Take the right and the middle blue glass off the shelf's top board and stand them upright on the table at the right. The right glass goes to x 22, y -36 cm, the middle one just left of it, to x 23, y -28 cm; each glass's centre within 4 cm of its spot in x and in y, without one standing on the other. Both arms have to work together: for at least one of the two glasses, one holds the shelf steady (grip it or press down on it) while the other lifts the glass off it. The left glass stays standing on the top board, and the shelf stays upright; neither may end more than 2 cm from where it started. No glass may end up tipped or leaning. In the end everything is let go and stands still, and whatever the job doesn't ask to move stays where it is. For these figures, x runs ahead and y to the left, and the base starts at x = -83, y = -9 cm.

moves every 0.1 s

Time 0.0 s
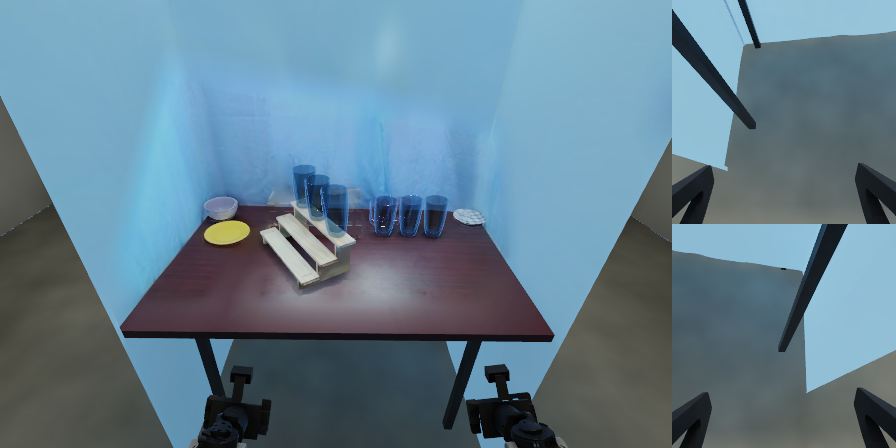C531 R591690363509563577599484502088e582657212 L448692363495563577599512497089e453658212 E500531

R500493500e500493500 L500493500e500493500 E499500
R503487499e500486499 L499484502e500486502
R503481499e500480499 L499477503e500480502
R502478499e500477499 L499475503e500477502
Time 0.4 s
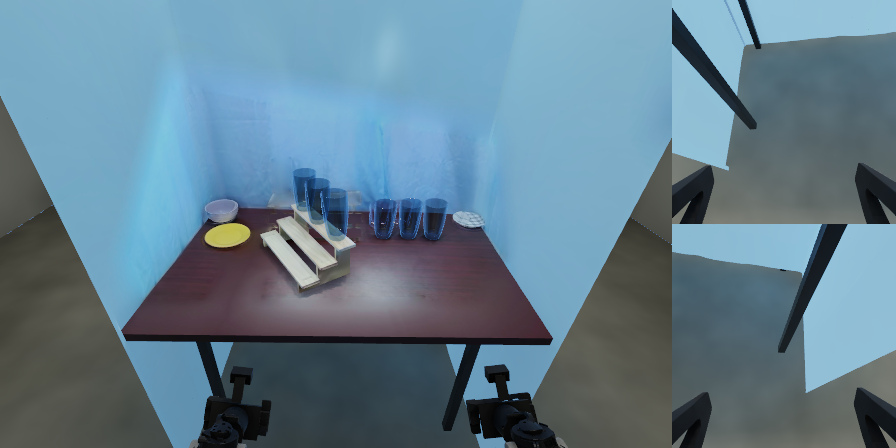C531 R591693366509563577599484502088e583660215 L448695366494564577599512497089e454661215 E500531

R501478499e500477499 L500475502e500477501
R501477499e500477500 L500475501e501477501
R501477500e500477500 L500475501e501477501
R501477500e500476500 L500475502e501477501
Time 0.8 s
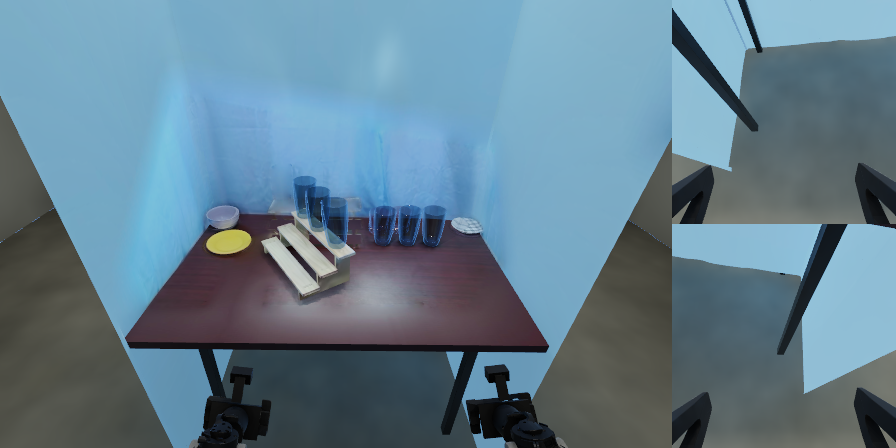C532 R594690364509563577599484502088e585657213 L451692364494564577599512497089e456657213 E500531

R501477500e500476500 L501475502e501476501
R501477499e501476499 L501475502e501477501
R501477499e501477500 L500475501e501477501
R501477500e500477500 L501475501e501477501
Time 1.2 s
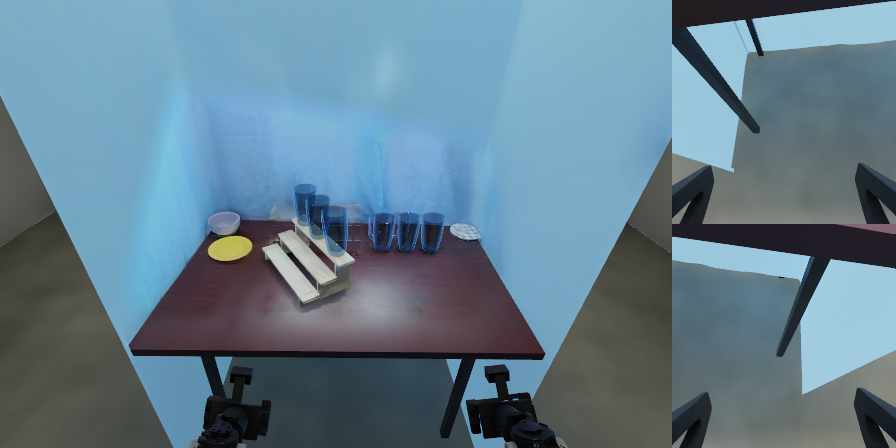C531 R590688364510563577599484500088e578656214 L446691367496564577599512495089e449656216 E500531

R500477500e500477500 L501476501e501477501
R500477500e500477500 L500475502e501477501
R501477499e500477500 L500475502e501477501
R501484500e500483500 L501482502e500484501
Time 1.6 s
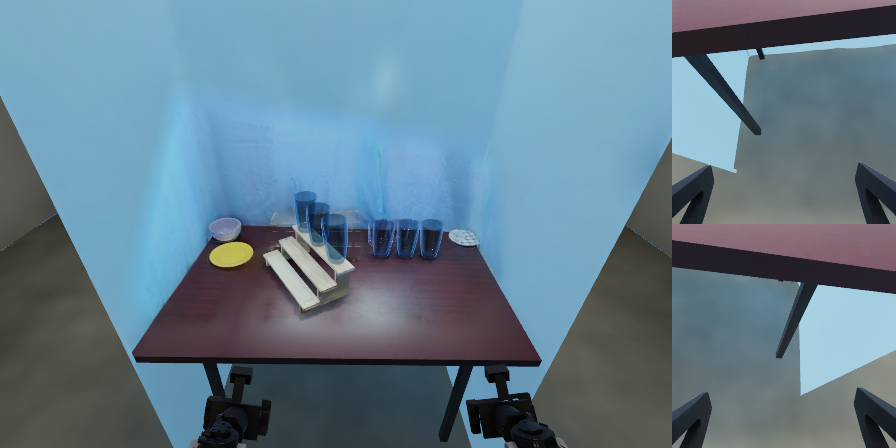C531 R590689361508563577599484503088e582657211 L446692361494564577599512498089e453657210 E500531

R501491500e500490500 L501489502e500490501
R501496500e500496500 L500495501e501496501
R501498499e500498500 L499497501e501498501
Re500498499 L500497501e501498501
L501497502
L500498501
L500498501
L500498500
L500498500
L500498500
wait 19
R491489501502498500500 L501492504501500500495
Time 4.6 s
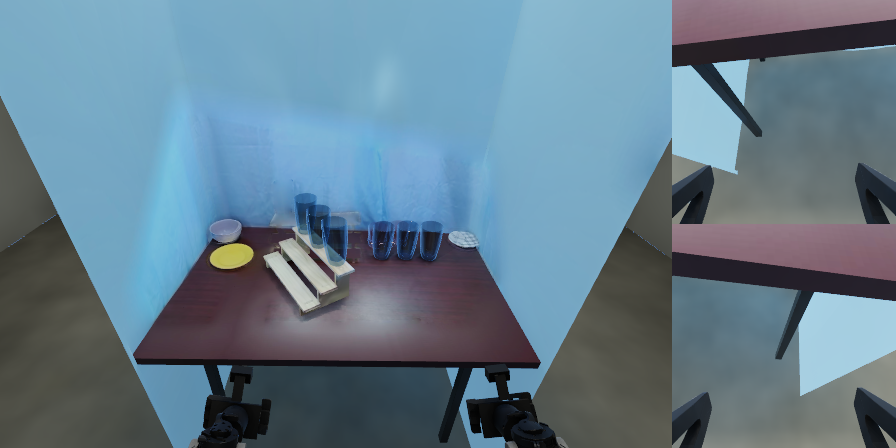C531 R590689361508563577599484503088e582657210 L446691361494563577599513498088e453657210 E500531

R482480503504497501500 L503485507503501499495
R470466504507494502500 L505475512505502499487
R460458505509492503500 L507468515507502498490
R456453505510491503500 L507462518508502498482
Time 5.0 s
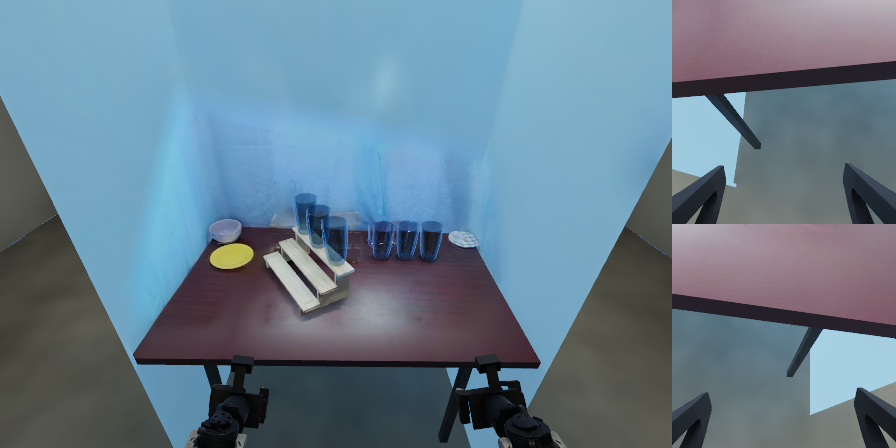C531 R579677363501556583599486509088e581657209 L448683365496558581599512497071e453657212 E500531

R457453505510492503500 L508460519509503497488
R457453505509491504500 L509460520509503497482
R457452506509491505500 L509460520509503497489
R458451506509491505500 L508460519508503497481
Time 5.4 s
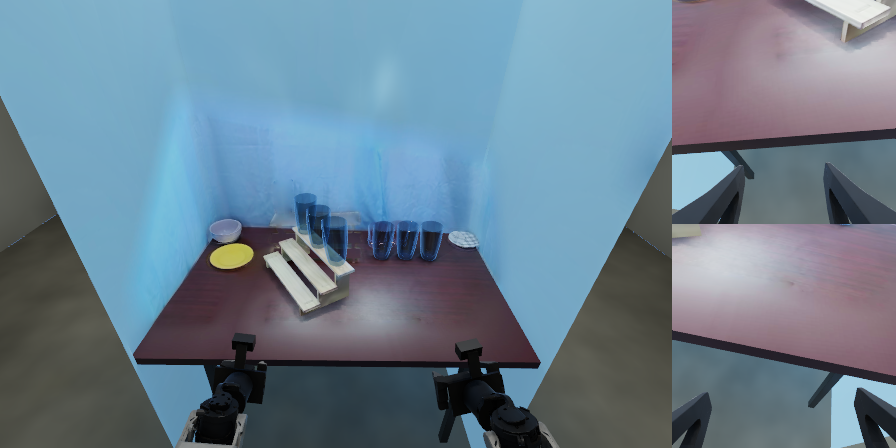C531 R562661364488546588598489519088e580657210 L451669372501549587599509494047e453657217 E500531

R458449508510491505500 L509459519508504496488
R456449507510491506500 L508459520508504496481
R457450507509491506500 L508459520509503497489
R457450506509491507500 L508459519509503497482
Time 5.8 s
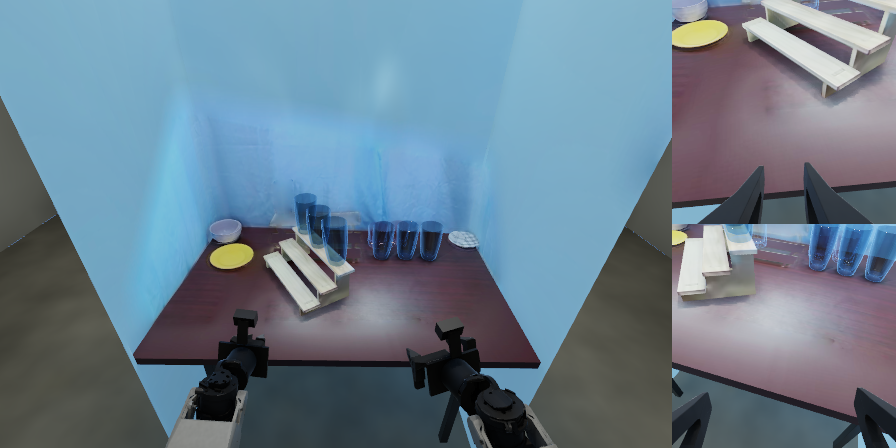C531 R546643366474534590595494530088e577657214 L455655380507539592599505490023e453656223 E500531

R456449507509490507500 L508459519508504496489
R458450507509491507500 L508463517507503496487
R459451506508491507500 L507465516507503497494
R468459505506493506500 L505474512505502497490
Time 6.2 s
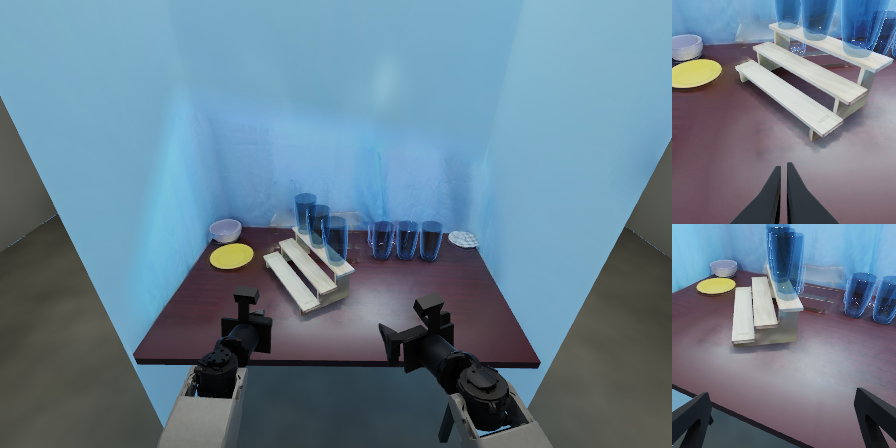C531 R530627367460522589591499541088e573657221 L458642386512530595599502486002e453656229 E500531

R475468504505494505500 L504480509503502497500
R487482502503497502500 L502489504
R494492501 L502494502
R498496500 L500497500
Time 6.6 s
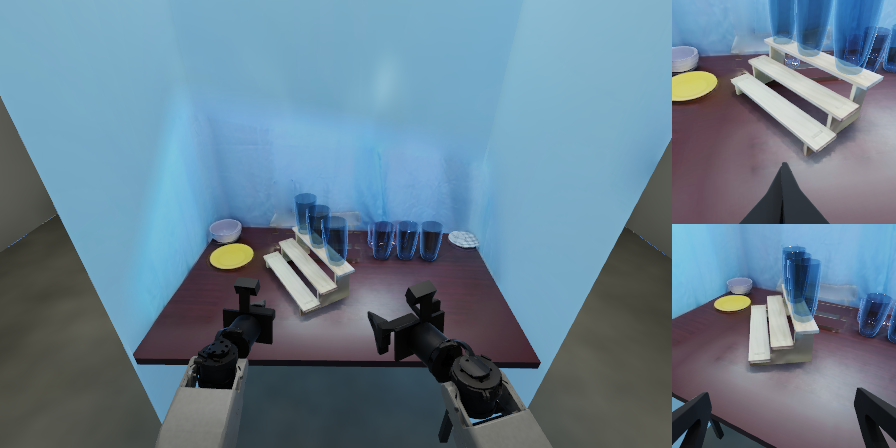C531 R526621368456517588590500544088e572657224 L459638388514527595599501485000e453655232 E500531

R498496500
R499497500
R499497500
R499497500
R499497500
R499498500
R500498500
R500498500
R500498500
R500498500
R500498500
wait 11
B505501500
B510502500
B514503500
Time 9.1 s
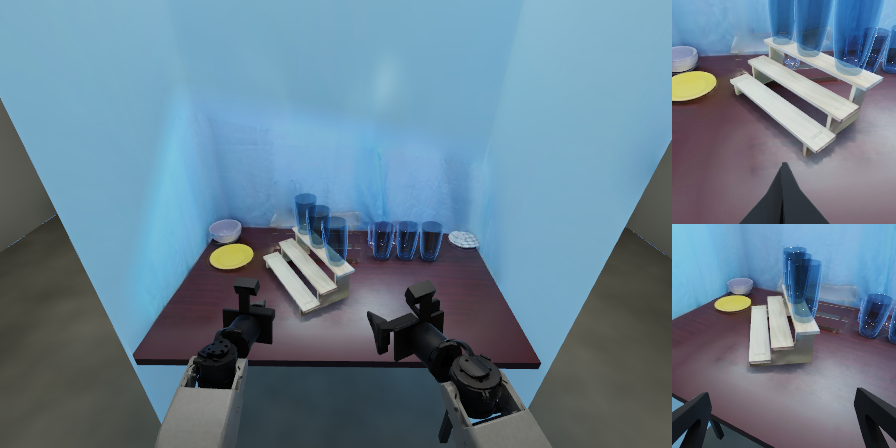C531 R525621369456517588590500545088e572657224 L459638388515527595599500485000e453655232 E500531

B518504500
B519505500
B519506500
B519506500
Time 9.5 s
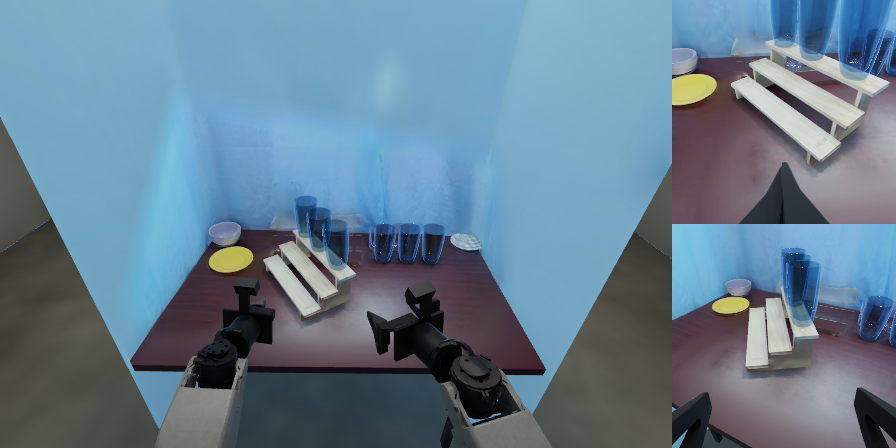C531 R527620371456517588589500545088e574656227 L461637390514527595599500485000e455655234 E500531

B519506500
B519506500
B519506500
B519506500
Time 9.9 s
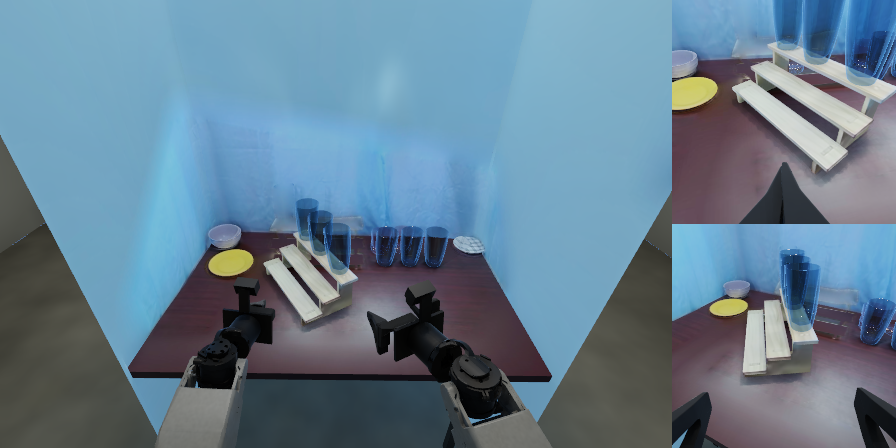C531 R526620372457517589590500544088e572656227 L460637392515527595599500484000e453654236 E500531

B519506500
B519506500
B519506500
B519506500
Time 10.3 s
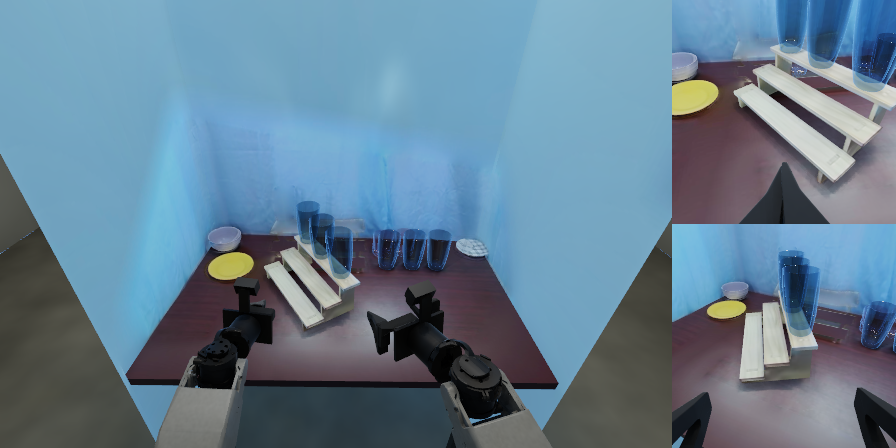C531 R524618369457517589590500544088e569654224 L458635389515527595599500484000e450652233 E500531

B519506500
B518506500
B518506500
B518506500
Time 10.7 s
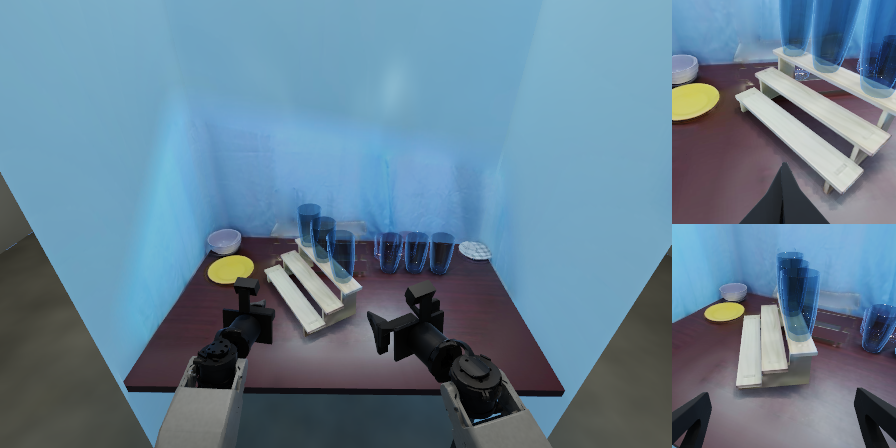C532 R522620375457517589590500544088e568656230 L456637395515527595599500484000e449654239 E500531

B519506500
B519506500
B519506500
B519506500
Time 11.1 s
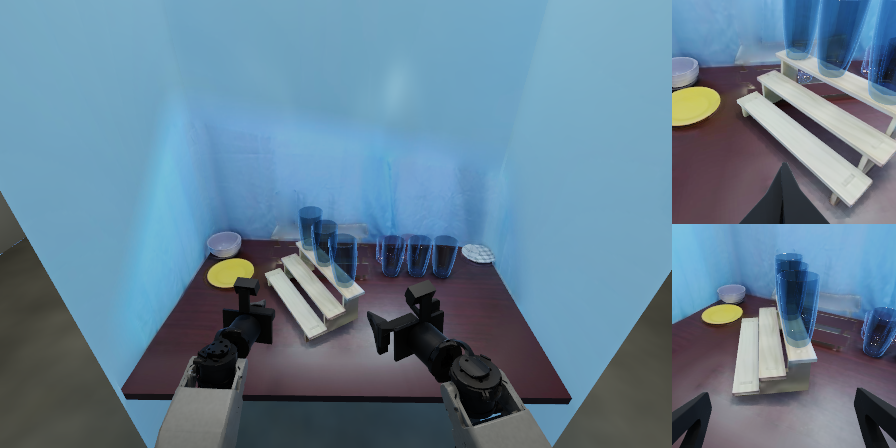C531 R526622370457517589590500543088e571658225 L461639391516527595599500484000e452656235 E500531

B519506500
B519506500
B519506500
B519506500
